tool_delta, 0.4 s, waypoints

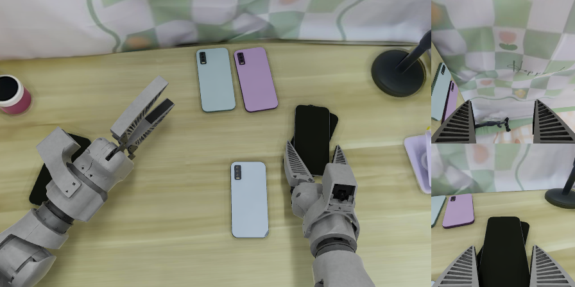R 212 750 237, 7 56 83, 100 1 -9, 88. L -72 613 286, 63 -9 77, -1 -99 -10, 94. Camera 773, 3 95 32, 100 -3 0

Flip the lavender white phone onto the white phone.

R518496478500500500501 L500500500500500500502
